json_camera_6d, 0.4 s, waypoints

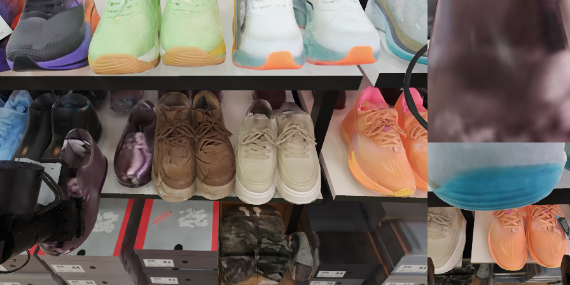R 350 -57 410, 3 -16 99, 100 2 -3, 98. L -276 127 562, 0 1 100, 100 -4 0, 63. Camera 546, -2 -73 -68
{"right": {"position": [0.350, -0.057, 0.410], "rotation": [0.011, -0.987, -0.160, 0.999, 0.016, -0.028], "gripper": 0.098}, "left": {"position": [-0.276, 0.127, 0.562], "rotation": [-0.040, -0.999, 0.009, 0.999, -0.040, -0.003], "gripper": 0.063}}

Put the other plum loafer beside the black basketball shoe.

{"right": {"position": [0.350, -0.057, 0.410], "rotation": [0.011, -0.987, -0.160, 0.999, 0.016, -0.027], "gripper": 0.098}, "left": {"position": [-0.276, 0.025, 0.645], "rotation": [-0.009, -0.995, -0.098, 0.999, -0.005, -0.048], "gripper": 0.023}}
